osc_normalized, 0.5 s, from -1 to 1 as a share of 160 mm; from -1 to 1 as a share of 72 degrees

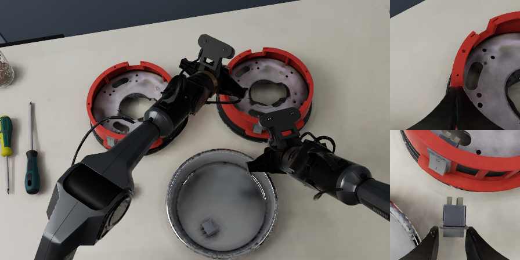R 304 -192 63, 43 6 -90, 13 -99 -1, 24. L 523 -112 85, 62 -48 -62, -62 -78 -1, 0. Camera 14 -12 852, 43 -1 -90, -12 -99 -4

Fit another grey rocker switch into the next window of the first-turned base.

[0.048, -0.004, -0.007, -0.002, -0.001, -0.003, 1.00, 0.000, 0.000, 0.000, 0.000, 0.000, 0.000, 1.00]
